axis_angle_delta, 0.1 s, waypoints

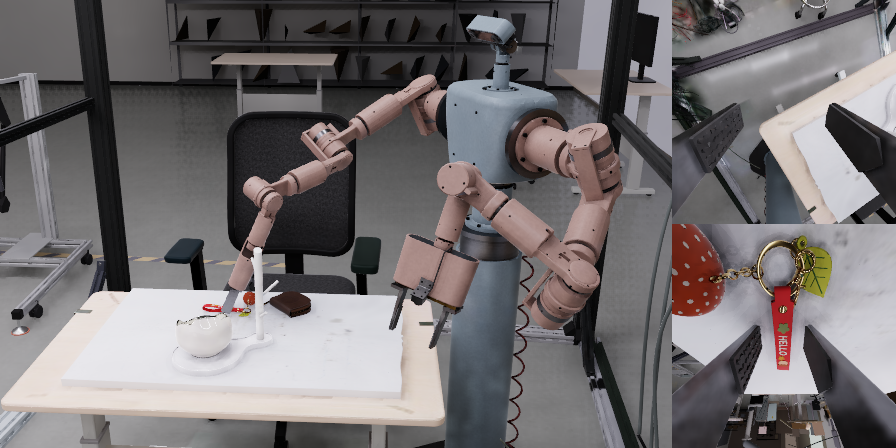R 673 -222 20, 38 -14 -92, 38 92 1, 40. L 428 426 218, 32 3 -95, 63 -76 19, 82. Camera 1022 1619 933, -32 -88 -34, -94 34 0

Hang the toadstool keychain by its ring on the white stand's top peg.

right position: 0.0 0.0 -0.5; rotation: -0.59 0.66 0.46 0.3; gripper: 3.8
